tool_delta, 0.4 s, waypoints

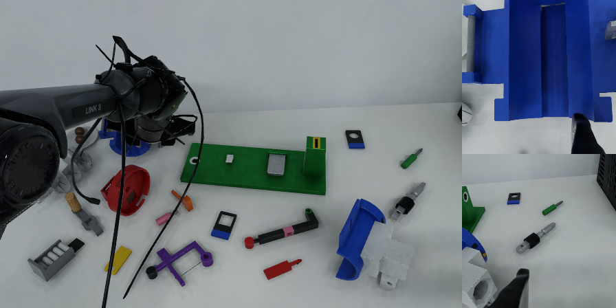R 321 395 184, 2 34 94, 100 7 -5, 99. L -176 486 513, -30 84 46, 96 26 14, 30. Camera 547, -4 72 69, 100 5 0

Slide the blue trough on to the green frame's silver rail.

L500498512499500500499
